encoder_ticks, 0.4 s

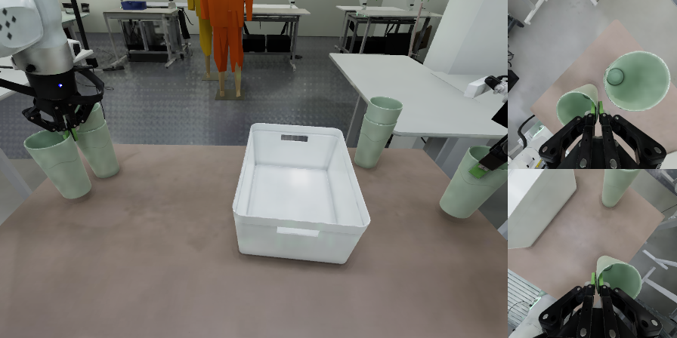R joints 4 -32 -14 -150 -2 131 -42, 422 -465 174, 21 7 -98, 58 -82 7, 5. L joints -13 -7 11 -124 17 122 -60, 536 435 175, 9 21 -97, 78 -62 -6, 5. Camera 16 11 494, 78 -2 -62, -1 -100 2
2095,1685,1887,341,2027,3543,1575,5,1903,1974,2170,636,2238,3432,1367,5

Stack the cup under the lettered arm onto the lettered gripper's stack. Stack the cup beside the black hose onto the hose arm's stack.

2152,1762,1895,561,2061,3392,1537,0,1898,1953,2160,800,2216,3247,1407,0
